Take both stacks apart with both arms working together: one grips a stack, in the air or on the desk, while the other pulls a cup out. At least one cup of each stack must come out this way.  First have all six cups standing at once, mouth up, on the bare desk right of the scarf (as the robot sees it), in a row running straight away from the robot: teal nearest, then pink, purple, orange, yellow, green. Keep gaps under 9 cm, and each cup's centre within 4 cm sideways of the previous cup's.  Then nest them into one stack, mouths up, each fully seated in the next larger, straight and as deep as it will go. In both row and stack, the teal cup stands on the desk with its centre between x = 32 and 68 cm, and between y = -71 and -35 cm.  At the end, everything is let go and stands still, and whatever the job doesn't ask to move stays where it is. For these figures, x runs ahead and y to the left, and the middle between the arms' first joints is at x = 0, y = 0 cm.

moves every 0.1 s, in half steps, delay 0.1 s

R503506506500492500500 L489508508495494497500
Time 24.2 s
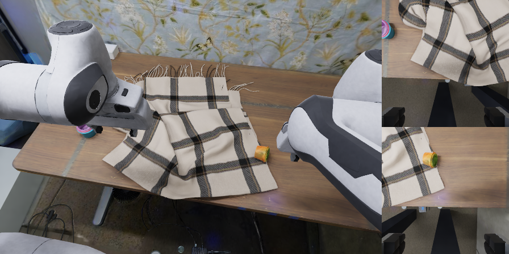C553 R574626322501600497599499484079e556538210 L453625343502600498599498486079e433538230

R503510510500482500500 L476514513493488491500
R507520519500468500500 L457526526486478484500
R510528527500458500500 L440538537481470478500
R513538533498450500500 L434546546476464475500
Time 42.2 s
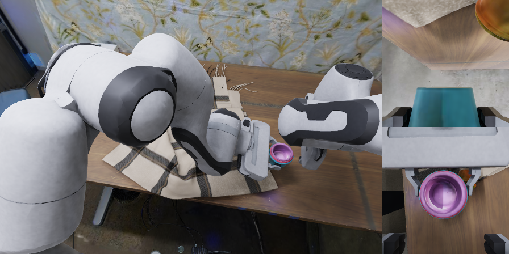C553 R583651347500600500525500597079e567532251 L573666348594524477524499597065e471559314

L540506495
L536504495
L531504494499500504500
L529504494
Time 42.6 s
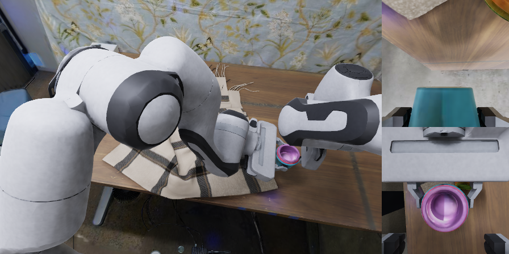C553 R583651347500600500525500597079e567532251 L578666348594524476525499597065e474561315

L529504494
L529504494
L528504496
L522502497
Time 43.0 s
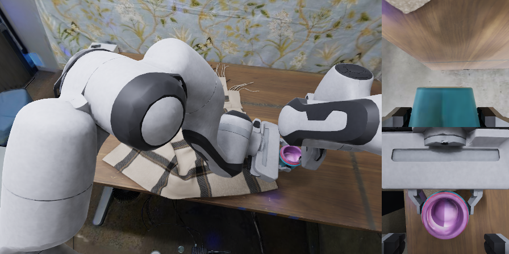C553 R583651347500600500525500597079e567532251 L581666347594524476525499597065e475562315

L518502498
L514502498
L512502496
L512502496
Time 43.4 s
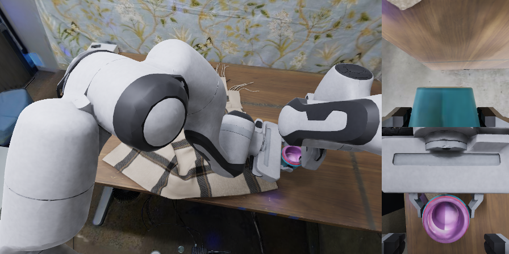C553 R583651347500600500525500597079e567532251 L582666347594524476525499597065e475562315

L512502496
L510500497
L508500499
hold
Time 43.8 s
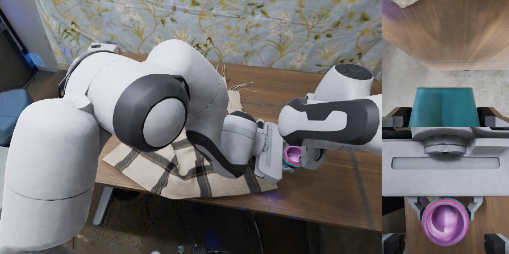C553 R583651347500600500525500597079e567532251 L583667346594526476525500597065e476562315

hold
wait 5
R500516500
R502530500502500498500
R502530502
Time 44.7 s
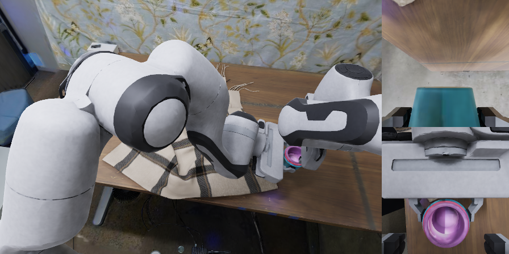C553 R583651347500600500525500597079e567532252 L584667347594526476524500597065e476563315

R502536502
R500534502502500498500
R500532502
R500528502504500497500
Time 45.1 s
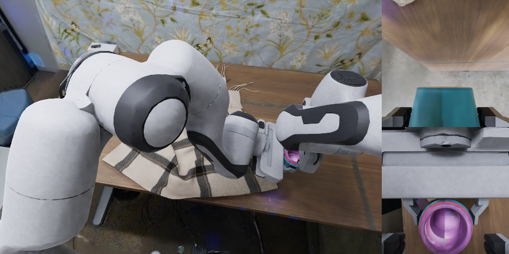C553 R583655347501600500525500597079e567532255 L584667347594526476524500597065e476563315

R498524502
R498522502
R498522500
R498522500
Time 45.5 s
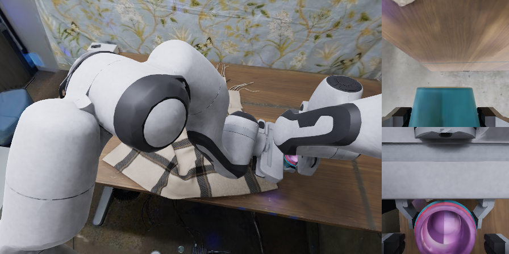C553 R583659347502600501525499597079e566533258 L584667347594526476524500597065e476563315

R498518500
R498512502
R498508502
R496504503
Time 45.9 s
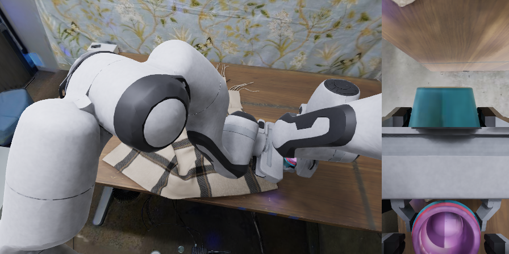C553 R584661347502600501525499597079e566533260 L584667347594526477524500597065e476563315

R496502503
R496502503
R498502500
hold
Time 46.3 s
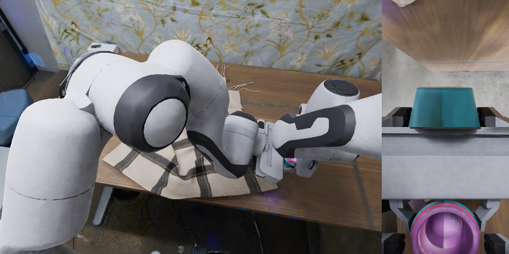C553 R583661347502600501525498597079e566533260 L584667347594526477524500597065e476563315

hold
hold
hold
hold
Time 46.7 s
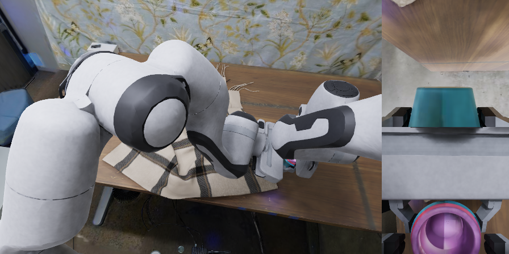C553 R583661347502600502525498597079e566533260 L584667347594526477524500597065e476563315

R498500502500500500495
R498500502500500500495
R498500502500500500494
hold
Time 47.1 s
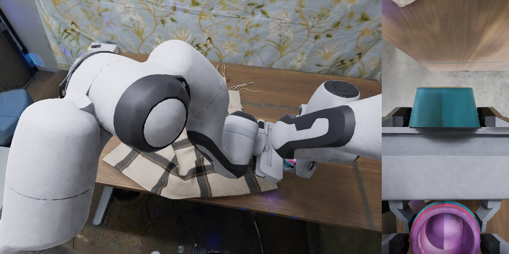C553 R583661347502600502525498597071e566533260 L584667347594526477524500597065e476563315

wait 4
R500504500
R500508500
R500508500
R500508500
R500508500500498500495
R500508500498498500495
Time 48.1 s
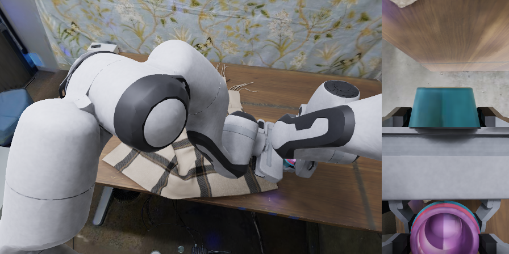C553 R583661347502600502525497597065e566533260 L583667347594526477524500597065e476563315

R500508500498500500495
R500508500498500500507
R500506500
R500506500 L500496498
